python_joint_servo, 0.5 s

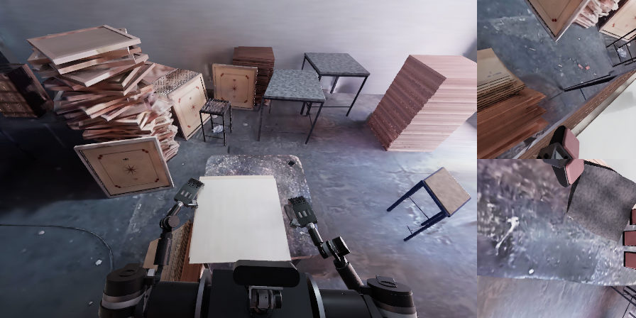R joints 118 -61 -119 -99 -2 28 23, 545 -310 115, 36 74 -57, 82 -54 -17, 95, tips -35 87 163, 24 190 211, 12 214 185, 12 234 156. L joints 57 75 94 72 115 27 63, 661 406 86, 22 -78 -58, -90 -40 20, 117, tips -35 -93 160, 53 -218 212, 49 -245 186, 47 -262 153. Camera -63 69 1344, 67 2 -74, 4 -100 1
right.servo_j([2.053, -1.068, -2.078, -1.730, -0.034, 0.485, 0.409])
right.gripper.move(0.095)
right.move_thumb(-0.035, 0.087, 0.163)
right.move_index(0.024, 0.190, 0.211)
right.move_middle(0.012, 0.214, 0.185)
right.move_ring(0.012, 0.234, 0.156)
left.servo_j([1.002, 1.317, 1.643, 1.258, 2.007, 0.475, 1.093])
left.gripper.move(0.117)
left.move_thumb(-0.035, -0.093, 0.160)
left.move_index(0.053, -0.218, 0.212)
left.move_middle(0.049, -0.245, 0.186)
left.move_ring(0.047, -0.262, 0.153)

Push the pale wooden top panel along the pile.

right.servo_j([1.968, -1.071, -1.977, -1.498, -0.195, 0.250, 0.526])
right.move_thumb(-0.035, 0.087, 0.164)
right.move_index(0.024, 0.191, 0.211)
right.move_middle(0.012, 0.215, 0.186)
left.move_middle(0.050, -0.245, 0.187)
